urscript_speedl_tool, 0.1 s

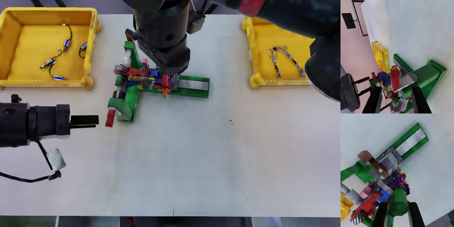R -14 400 243, 0 100 -1, 70 -1 -71, 26. L -185 436 111, 86 48 16, -49 87 6, 39. Camera 602, 0 96 29, 100 0 0

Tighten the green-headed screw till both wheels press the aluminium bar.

speedl(in_tool([-0.004, -0.001, 0.008, -0.02, 0.02, 1.80]), a=5) # right
rq_move(255) # right
speedl(in_tool([0.000, 0.000, 0.000, 0.00, 0.00, 0.00]), a=5) # left
rq_move(36) # left
